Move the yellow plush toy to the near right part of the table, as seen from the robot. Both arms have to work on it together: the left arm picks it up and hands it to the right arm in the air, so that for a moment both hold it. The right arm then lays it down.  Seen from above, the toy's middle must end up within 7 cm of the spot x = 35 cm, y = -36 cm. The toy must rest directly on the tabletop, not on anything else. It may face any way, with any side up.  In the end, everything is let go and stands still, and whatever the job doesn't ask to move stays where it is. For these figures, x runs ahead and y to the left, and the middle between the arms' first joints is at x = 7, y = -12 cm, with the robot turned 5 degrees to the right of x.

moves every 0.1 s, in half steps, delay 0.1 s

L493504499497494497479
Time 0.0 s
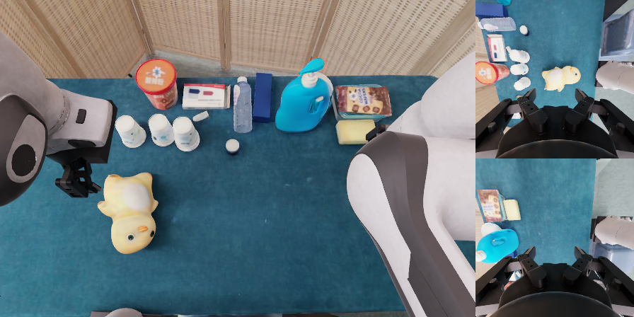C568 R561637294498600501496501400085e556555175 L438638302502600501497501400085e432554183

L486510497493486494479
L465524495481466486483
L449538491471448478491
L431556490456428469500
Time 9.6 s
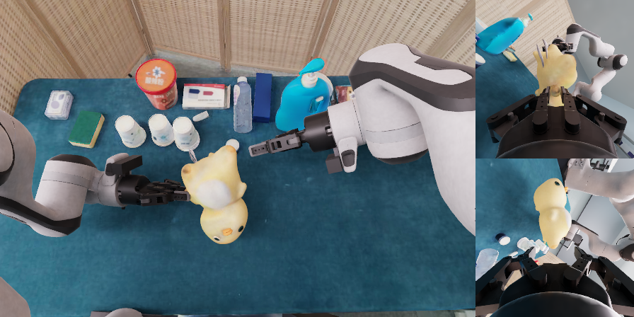C568 R511652318410543492466419452085e560548230 L474677299597481487477421443023e413574277

L503494497
L501494497
L500496500
hold
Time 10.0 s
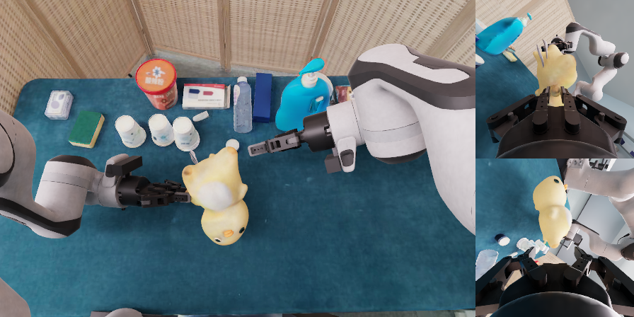C568 R510652318410542492466419453085e560549231 L474676299598482487478422442023e414573276

hold
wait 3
R486508497
R472516496
R448530494503502501500
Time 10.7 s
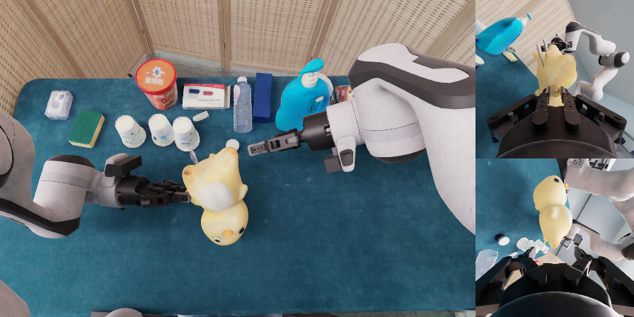C568 R510652318410542492466418453085e559549231 L474676299598483487479422441023e414573276

R431544492
R429550491
R434552487505502496500
R454544489507502495500
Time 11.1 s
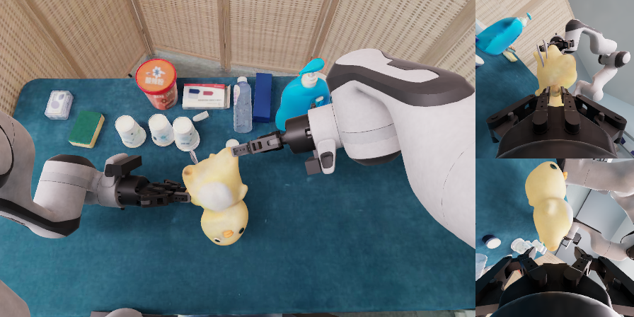C568 R500655318409540492468417454085e557549234 L474676299598483487479422441023e414573276

R471534493507502495500
R489524494507502495500
R500518496507502497500
R505516496507502497500
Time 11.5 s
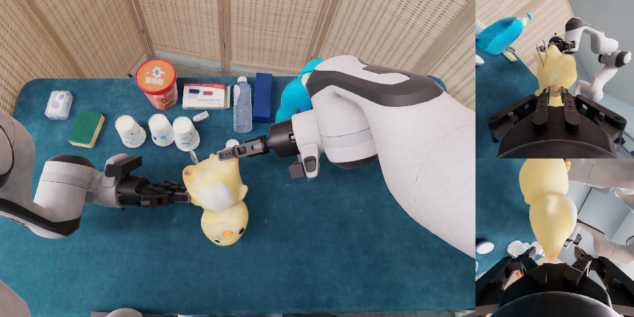C568 R494658317409540492468417455085e556550236 L474676298598483487478422441023e414573276

R505516496507502497500
R507516495507502495460
R507516495507502495460
R504512494505500496460
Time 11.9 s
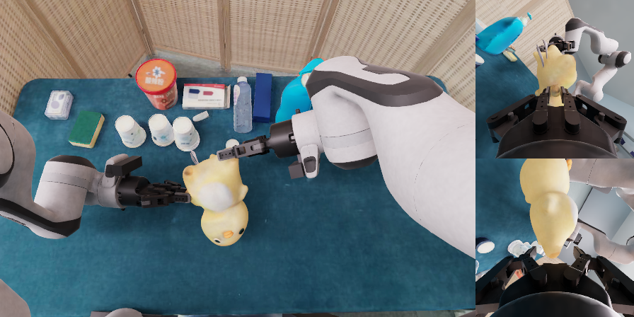C568 R494659317409541493467417454077e556550236 L474676298598482487478422442023e414573276

R501508493504500498460
R502502495504500498460
R500498496502500499460
R500496496500500500460
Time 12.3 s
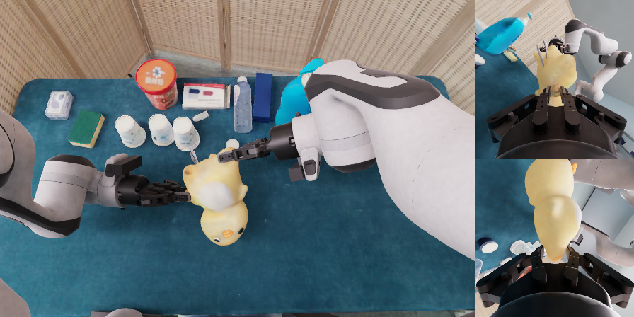C568 R495661317409542494466419453048e556550236 L474676299598483487479422442023e414573276

R498496496500500500460
R498494496500500500460
R498494496
R498496496
R498496496
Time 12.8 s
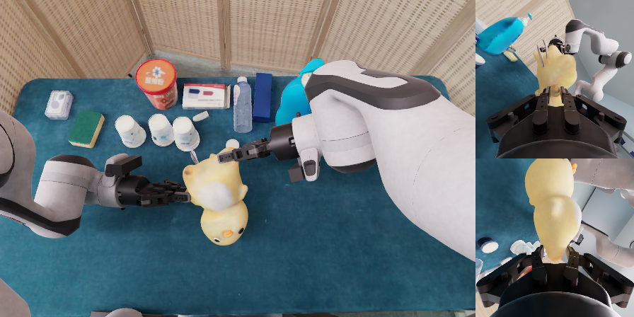C568 R495661317409542494465419453048e556550236 L474676299598483488479422442022e414573276

R498496496
R498496496
R498496496
R499496498
R499498498
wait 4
